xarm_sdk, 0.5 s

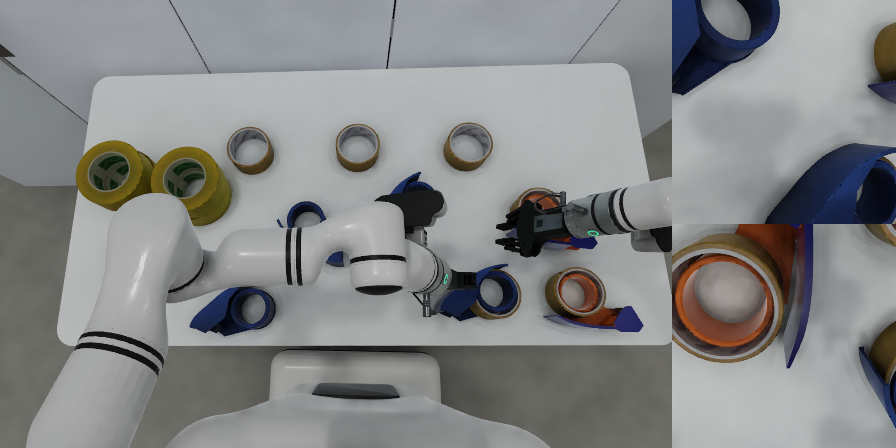R 323 -242 118, 4 45 -89, -99 14 3, 15. L 236 -151 130, 0 -43 -90, 0 -90 43, 0. Camera 159 17 849, 24 4 -97, 1 -100 -4
right.set_servo_cartesian([323.2, -242.1, 118.4, 178.4, 26.6, -99.0])
right.set_gripper_position(209)
left.set_servo_cartesian([235.9, -150.7, 130.0, 154.2, 0.0, 0.1])
left.set_gripper_position(0)

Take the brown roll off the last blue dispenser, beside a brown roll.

right.set_servo_cartesian([249.5, -267.1, 124.1, 178.4, 29.5, -86.2])
right.set_gripper_position(203)
left.set_servo_cartesian([235.9, -150.7, 130.0, 154.2, -0.1, 0.1])
